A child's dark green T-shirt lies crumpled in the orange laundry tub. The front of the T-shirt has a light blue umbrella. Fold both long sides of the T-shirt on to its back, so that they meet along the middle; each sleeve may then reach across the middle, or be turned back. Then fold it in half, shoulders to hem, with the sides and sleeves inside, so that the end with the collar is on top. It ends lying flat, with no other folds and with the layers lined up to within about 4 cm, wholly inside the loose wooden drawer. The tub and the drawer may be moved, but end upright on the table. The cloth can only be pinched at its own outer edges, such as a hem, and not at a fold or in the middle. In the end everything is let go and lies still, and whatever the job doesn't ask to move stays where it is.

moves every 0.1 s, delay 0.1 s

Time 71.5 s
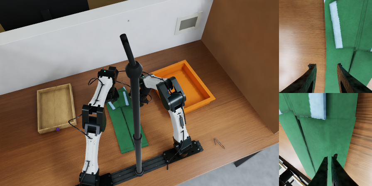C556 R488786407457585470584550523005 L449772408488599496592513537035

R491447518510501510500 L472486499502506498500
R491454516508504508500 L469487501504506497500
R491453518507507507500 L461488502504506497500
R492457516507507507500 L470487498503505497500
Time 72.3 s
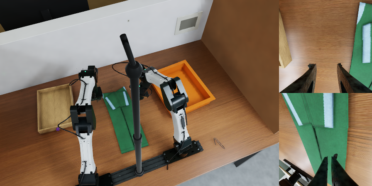C556 R487777414456587478586548515005 L427773411491600499594509533035

R486468518505513505505 L473489500503505497500
R484470519505514505505 L472490504504506497500
R481471522505516504500 L465490507505506496500
R483472515504512505500 L473494505504504497500
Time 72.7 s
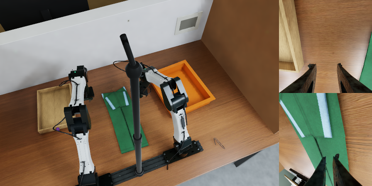C556 R486777419455588485589546503009 L415771411492600502595507532035

R482474515503512505500 L473501503502505496500
R482477516503513504500 L473505504501506495500
R480478519503515504500 L466505506502506495500
R482479514502511504500 L474503502501505496500
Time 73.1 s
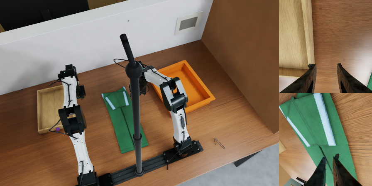C556 R483776424455589493589544490009 L402771414494600506595504531035

R481481516501514503505 L474502503503505497500
R479481521502518502505 L474501505505506497500
R476482525502522502500 L482501504504505497500
R476482527502524501500 L490501501502504498500
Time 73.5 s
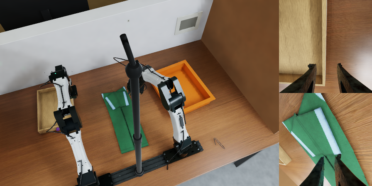C556 R480777428458591497589541477013 L393771414495600508596502529035

R477482528501526501500 L500501502502504498500
R478482528501527501500 L505500504502504498500
R478482528501527501506 L506500502501503498500
R479482527501527501506 L506500500500503498500
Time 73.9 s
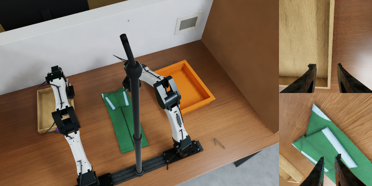C556 R475779435463593506582536456015 L391772414496599510596502528035

R483480519502519502500 L505500500500502498500
R484480517502518502500 L504500500
R484479517502516502500 L503500499
R482479518503516503500 L502500499
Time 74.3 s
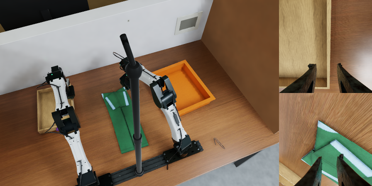C556 R472780441470595512573531439019 L391772415497599511596500527035

R485479512503511504500
R486479509503510504500
R486478509503509504500
R485478510503509504500
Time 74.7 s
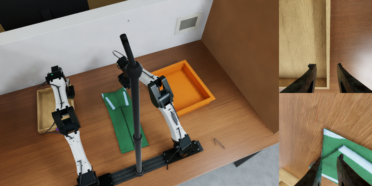C556 R470781445474595515565529430019 L392772415498599511596500526035

R485479510503509504500
R485479510503509504500
R485479509503508504500
R486478506503505504500
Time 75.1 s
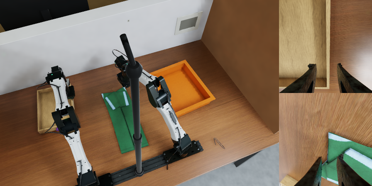C556 R469781448477596517559528424019 L392772414498599510596500526035

R487478504503503505500
R488477502504501505500
R489477502504500505500
R489477501503499505500
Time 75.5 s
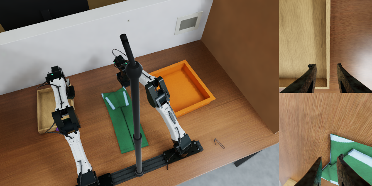C556 R468782449479596518557527422019 L392772414498599510596500526035

R488477501503499506500
R489479501503499505500
R492483500502499504500
R494485500502500504500
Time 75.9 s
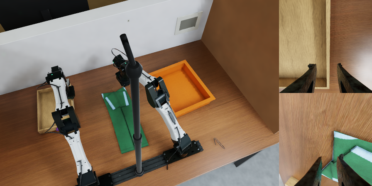C556 R467780449477595519556529423019 L392772414498599510596500526035

R497487500501500503500
R498489500
R499490501
R499490501
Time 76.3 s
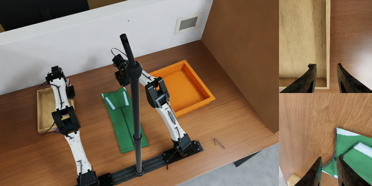C556 R466779449476595519556530423019 L392772414498599510596500526035

R500493501
R500496501
hold
R501502500
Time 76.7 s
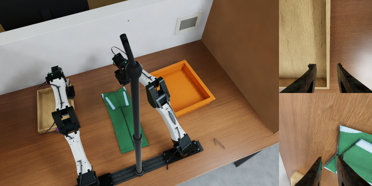C556 R465776449474594521555532423019 L392772414498599510596500526035

R501503500
R501503499
R501503499
R501503499
R501503499
R501503500
R501503500
R501503500 L500509500
R501502499 L501519500499500500500
R501503500 L501523501
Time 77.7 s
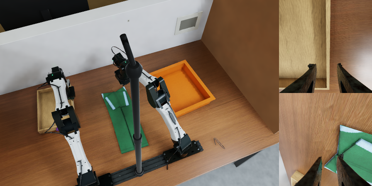C556 R465776449474594521555532423019 L392774414498600509596499526035

R501503500 L501521502499501500500
R501502500 L501518502
R501502499 L501518503
R501502500 L502519502499500500500
